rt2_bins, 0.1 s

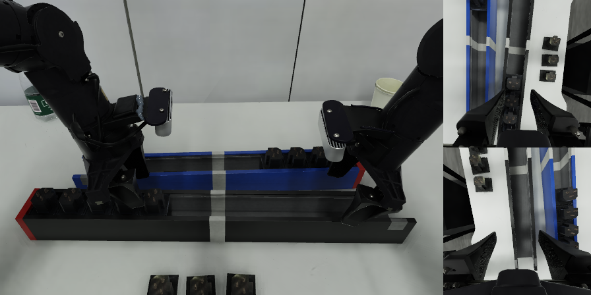R 294 -183 107, 3 27 -96, 100 -9 0, 82. L 304 114 115, 1 -27 -96, -100 -5 0, 48. Camera 8 -5 435, 76 -1 -65, -1 -100 0

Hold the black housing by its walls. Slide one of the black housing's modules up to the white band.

0 129 129 126 128 129 130 46 129 127 125 128 129 127 132
